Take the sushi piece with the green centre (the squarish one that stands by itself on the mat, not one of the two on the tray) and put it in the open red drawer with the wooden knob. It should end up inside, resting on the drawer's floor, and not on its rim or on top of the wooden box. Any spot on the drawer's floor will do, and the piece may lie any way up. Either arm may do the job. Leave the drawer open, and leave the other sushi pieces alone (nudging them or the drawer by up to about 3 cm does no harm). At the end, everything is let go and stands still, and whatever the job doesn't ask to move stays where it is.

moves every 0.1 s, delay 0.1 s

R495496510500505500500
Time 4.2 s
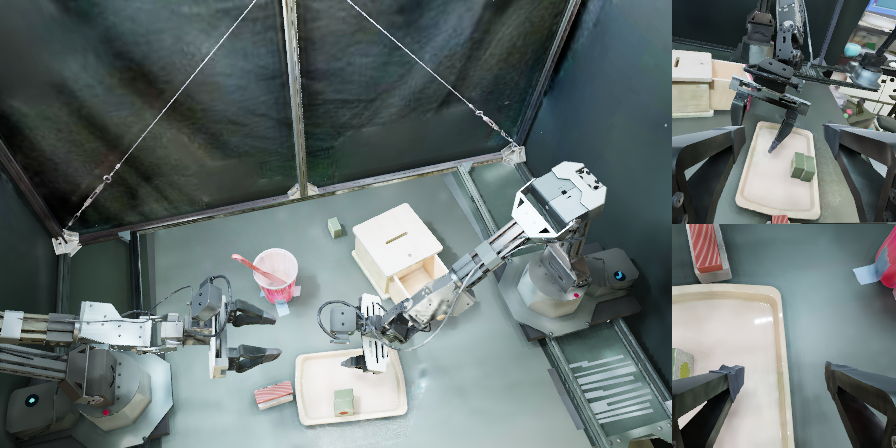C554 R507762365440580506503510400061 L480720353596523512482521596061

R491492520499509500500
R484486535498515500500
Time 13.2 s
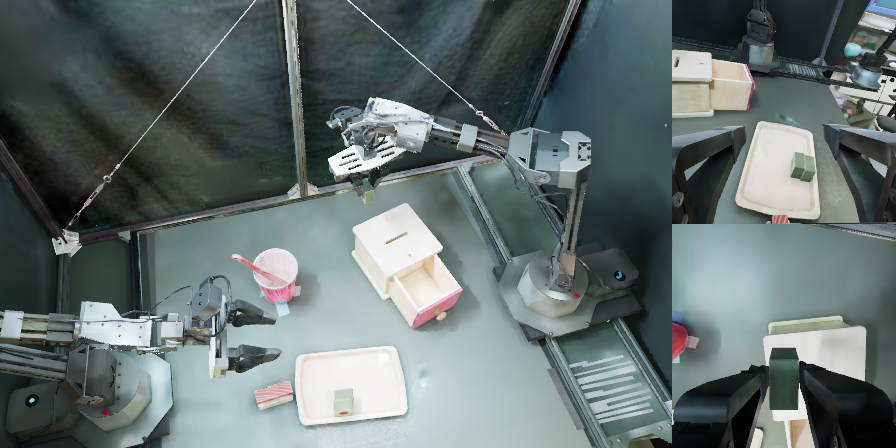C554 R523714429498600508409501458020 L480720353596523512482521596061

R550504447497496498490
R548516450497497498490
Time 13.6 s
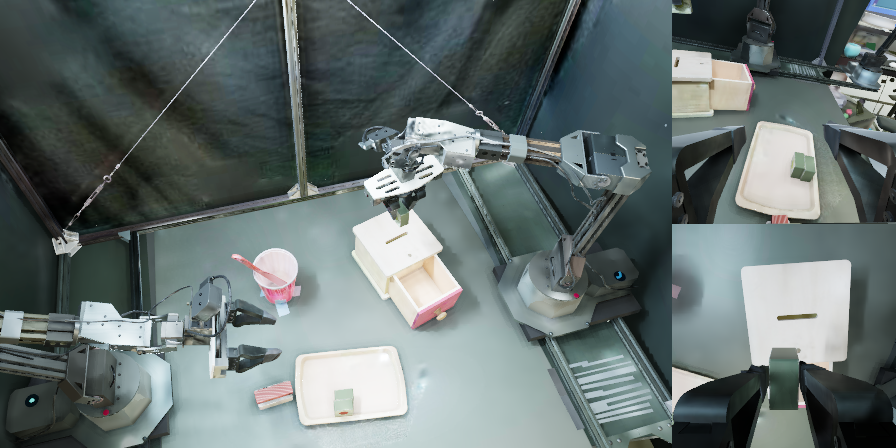C554 R539716413498600505410501456020 L480720353596523512482521596061

R532536468497497497490
R528537471497497497490
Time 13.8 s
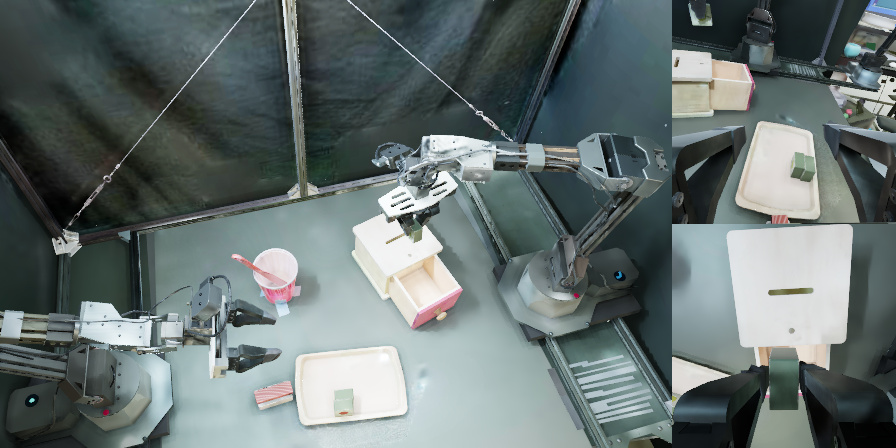C554 R545722407499600504411500454020 L480720353596523512482521596061

R523535476498497497490
R520532480498497498490
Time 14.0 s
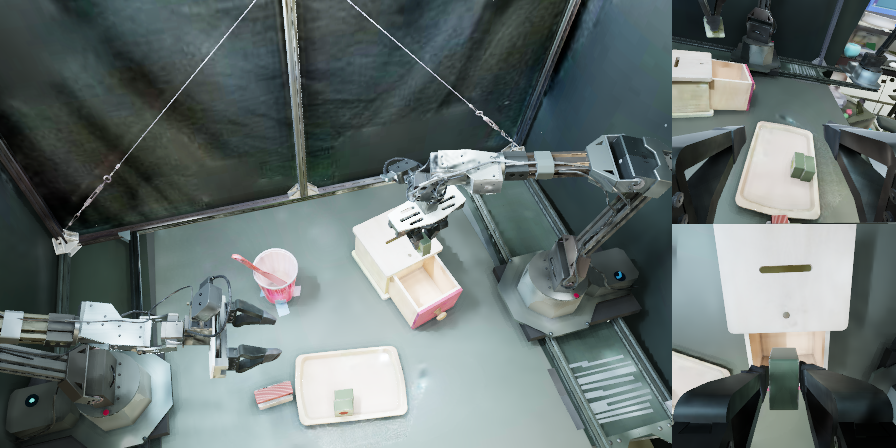C554 R549727403499600503412500453020 L480720353596523512482521596061

R516528484498498498490
R514525486498499498490
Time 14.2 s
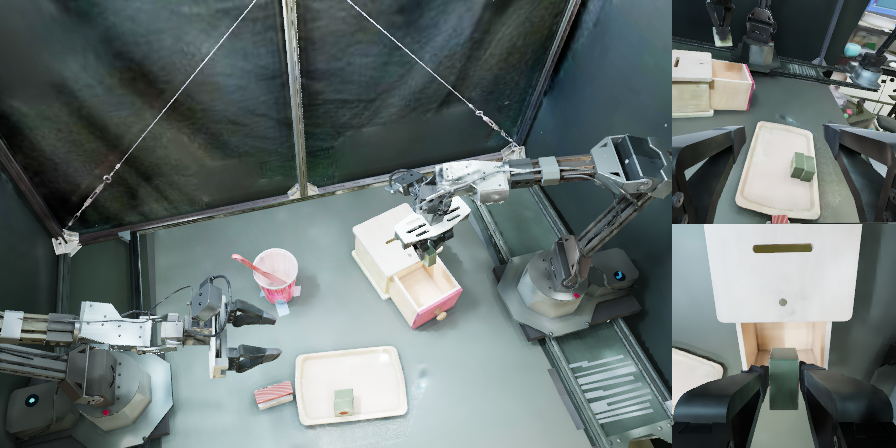C554 R551731401499600501412500452020 L480720353596523512482521596061

R511521489
R510518490499498497490
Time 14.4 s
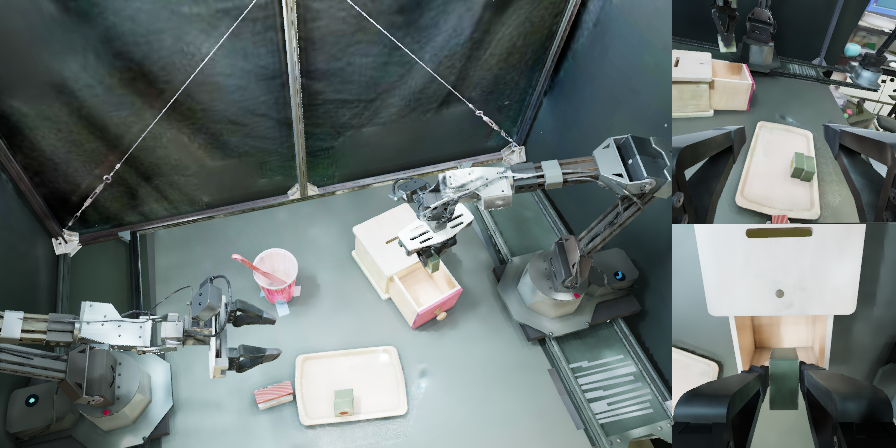C554 R553734399499600501412499452020 L480720353596523512482521596061

R507513493500498497490
R505509495
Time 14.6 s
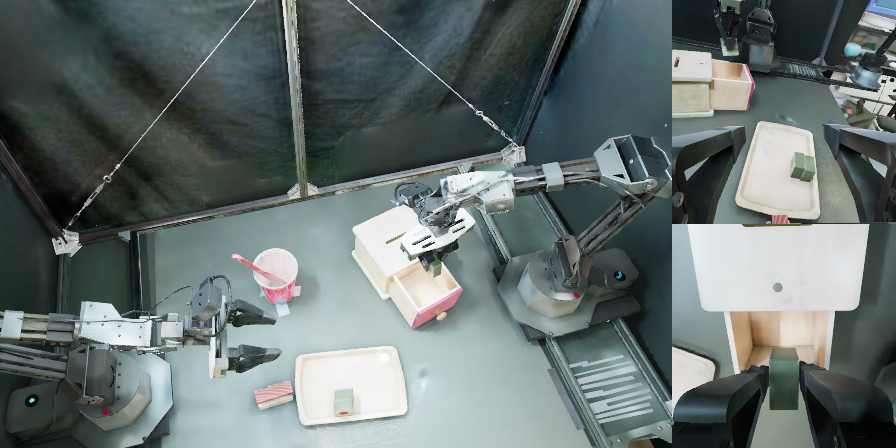C554 R553736398499600501412500452020 L480720353596523512482521596061

R504507496
R504506497
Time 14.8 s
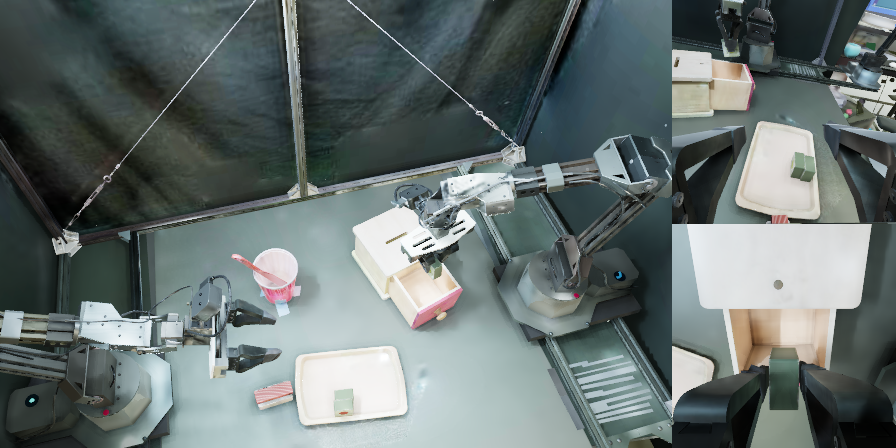C554 R554736398499600501413500451020 L480720353596523512482521596061

R504506497
R504506497
R504506497
R504506497
R504506497
R503505498
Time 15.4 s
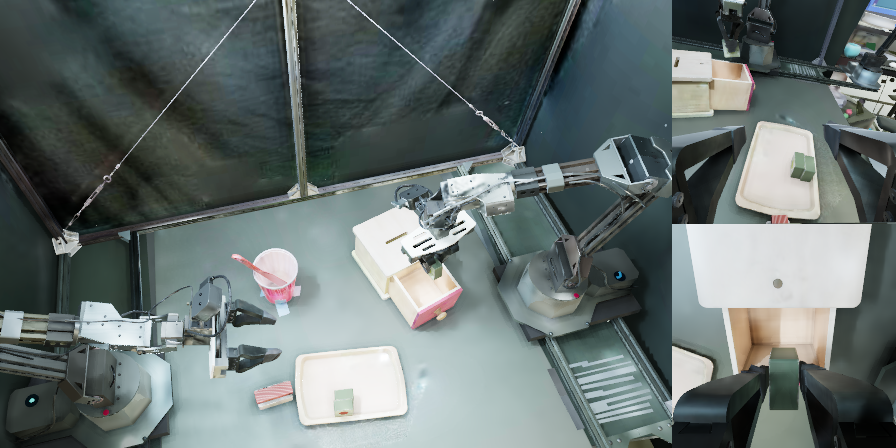C554 R554736398500600501413500451020 L480720353596523512482521596061

R502504499
R502504499
